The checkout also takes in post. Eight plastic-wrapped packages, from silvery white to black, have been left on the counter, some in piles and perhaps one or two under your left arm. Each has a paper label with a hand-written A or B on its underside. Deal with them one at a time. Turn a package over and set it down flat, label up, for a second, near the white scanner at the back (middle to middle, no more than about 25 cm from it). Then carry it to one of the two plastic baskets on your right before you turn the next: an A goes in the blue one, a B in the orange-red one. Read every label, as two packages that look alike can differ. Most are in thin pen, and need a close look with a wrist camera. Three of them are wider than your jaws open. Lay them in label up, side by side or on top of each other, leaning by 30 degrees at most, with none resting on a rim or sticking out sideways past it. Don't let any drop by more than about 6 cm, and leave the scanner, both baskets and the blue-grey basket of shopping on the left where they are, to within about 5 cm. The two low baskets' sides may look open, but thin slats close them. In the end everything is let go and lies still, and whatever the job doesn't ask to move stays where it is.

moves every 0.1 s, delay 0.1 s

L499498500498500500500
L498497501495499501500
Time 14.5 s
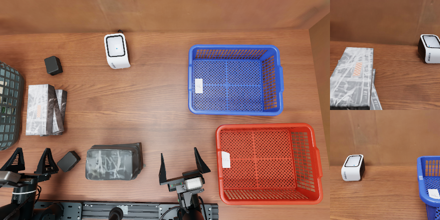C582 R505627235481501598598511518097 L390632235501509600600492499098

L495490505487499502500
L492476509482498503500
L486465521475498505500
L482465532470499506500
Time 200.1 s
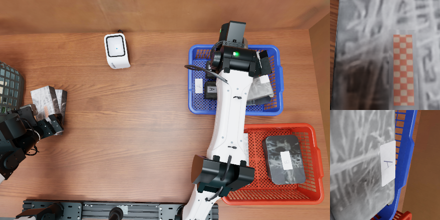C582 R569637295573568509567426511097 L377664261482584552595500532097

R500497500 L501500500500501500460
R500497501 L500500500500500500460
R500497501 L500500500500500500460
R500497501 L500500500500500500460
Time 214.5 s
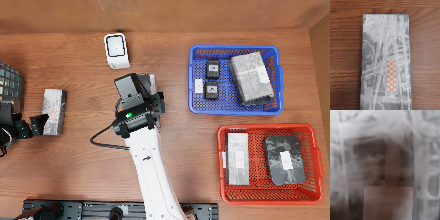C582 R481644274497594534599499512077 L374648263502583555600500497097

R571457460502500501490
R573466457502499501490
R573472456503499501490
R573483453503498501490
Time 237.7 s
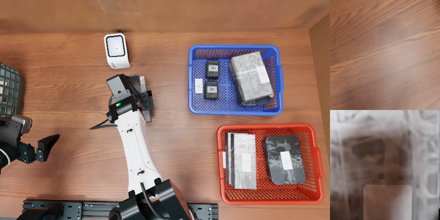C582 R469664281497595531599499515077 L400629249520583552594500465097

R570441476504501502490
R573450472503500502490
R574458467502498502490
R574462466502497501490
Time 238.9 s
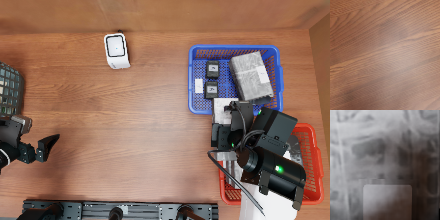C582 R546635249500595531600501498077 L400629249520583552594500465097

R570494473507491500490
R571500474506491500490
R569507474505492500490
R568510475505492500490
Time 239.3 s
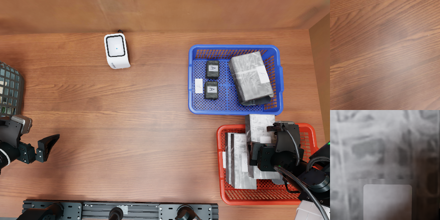C582 R573636236500595532600501496077 L400629249520583552594500465097

R561512478505492500490
R555515480506493499490
R542514485506494499490
R534512489506494499490
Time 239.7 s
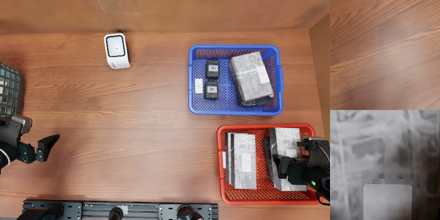C582 R594643226499595531600503497077 L400629249520583552594499465097

R524512495506495498490
R517514498506496498490
R508517500505497499490
R500521500505497501490
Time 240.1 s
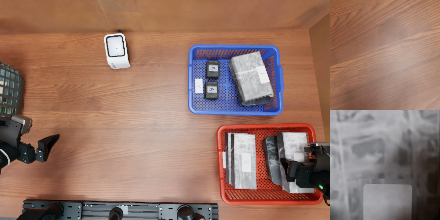C582 R604649224501594533600499499077 L400629249520583552594499465097

R494522498504498504490
R492519497503498505490
R493512497503499504490
R493506497503499503490
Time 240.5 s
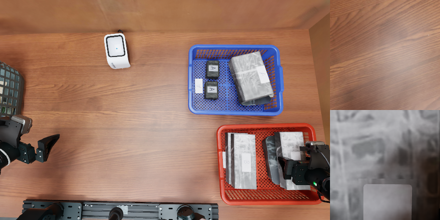C582 R605655224501594533600499500077 L400629249520583552594499465097

R493504498504499503521
R494503498504499503521
R494502498504499503518
R494502497503499503500
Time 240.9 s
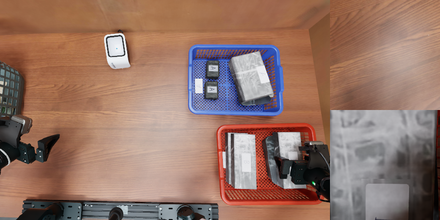C582 R605656224501594534600499501096 L400629249520583552594499465097

R494503496503499502500
R495502497502499502500
R496499499
R498497501
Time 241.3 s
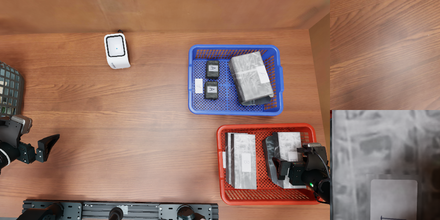C582 R603657223498593536600501501096 L400629249520583552594499465097

R499497500
R499497499
R499497499
R499497499
R500497499
R500497499
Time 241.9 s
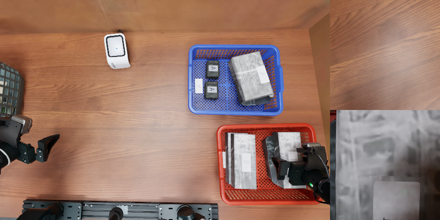C582 R603657224498593536600502502096 L400629249520583552594499465097

R501497500
R501497500
R501497500
R501498500
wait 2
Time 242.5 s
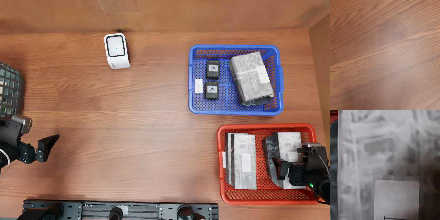C582 R603657224498593537600501502096 L400629249520583552594499465097

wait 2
R500493500
R500487500
R502470500
R507455502501500497500
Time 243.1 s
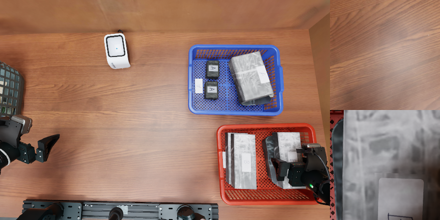C582 R601656223495593536600504502096 L400629249520583552594499465097

R511441505504500492500
R512435505505500489500
R510431504509500484500
R510430504512500480500
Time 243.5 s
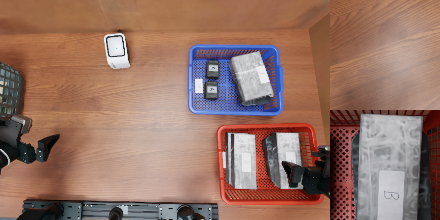C582 R601639223499593537600500501096 L400629249520583552594499465097

R508442504512500482500
R507453506511499484500
R506474506507499491500
R504489505504499496500
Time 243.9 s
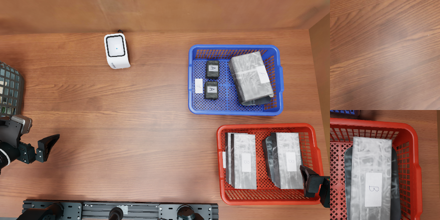C582 R603621223517587546598481500096 L400629249520583552594499465097

R504497504
R504498503
R504499503
R504499503
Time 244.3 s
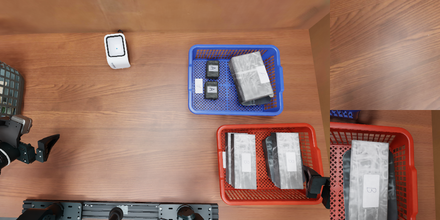C582 R603619223519586547598479500096 L400629249520583552594499465097

R503499503
R502500502
R502500502
R503500501
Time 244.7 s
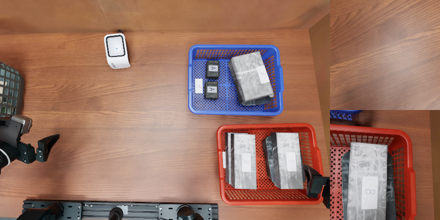C582 R603619224519586548598478500096 L400629249520583552594499465097

R502501501
R502501501
R502501501
R502501500
R501501500
R501503500
R500503500
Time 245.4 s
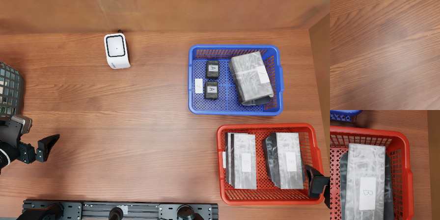C582 R604618224520585549597477500096 L400629249520583552594499465097

R500503500
hold
hold
hold
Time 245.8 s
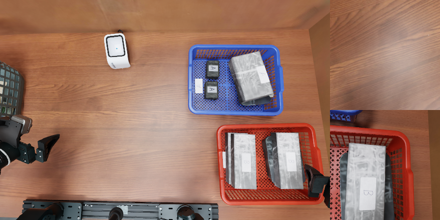C582 R604619224519585549598478500096 L400629249520583552594499465097

hold
hold
hold
hold
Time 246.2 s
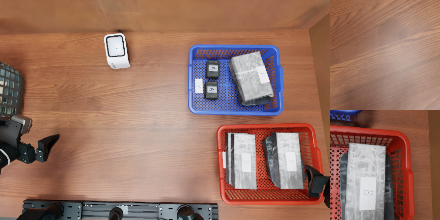C582 R604619224519585549598478500096 L400629249520583552594499465097

hold
hold
hold
hold
